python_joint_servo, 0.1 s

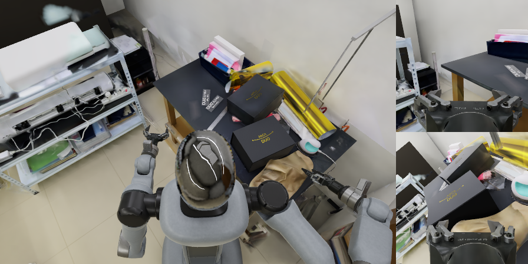R joints -155 55 101 105 75 -27 -60, 194 -510 206, 78 41 -47, 12 -83 -54, 80. L joints 85 -77 -34 -116 -12 25 4, 543 226 105, 95 -13 -27, -14 -99 -2, 102. Camera -198 20 1214, 53 -2 -85, -4 -100 -1
right.servo_j([-2.706, 0.968, 1.768, 1.830, 1.302, -0.478, -1.050])
right.gripper.move(0.080)
left.servo_j([1.479, -1.339, -0.586, -2.020, -0.203, 0.442, 0.063])
left.gripper.move(0.102)

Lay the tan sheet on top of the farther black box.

right.servo_j([-2.712, 0.965, 1.741, 1.784, 1.320, -0.495, -1.085])
